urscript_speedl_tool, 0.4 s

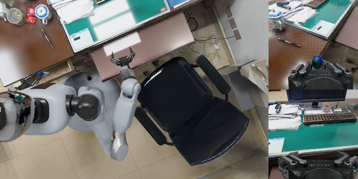R -126 1421 167, -22 58 78, 96 0 28, 102. L -643 1474 18, 45 65 61, 81 -2 -58, 27. Camera 1597, -3 100 -6, 100 3 0

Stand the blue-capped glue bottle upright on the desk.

speedl(in_tool([0.000, 0.000, 0.000, 0.00, 0.00, 0.00]), a=5) # right
rq_move(0) # right
speedl(in_tool([0.004, -0.154, -0.041, -0.03, 0.01, 0.03]), a=5) # left
rq_move(255) # left
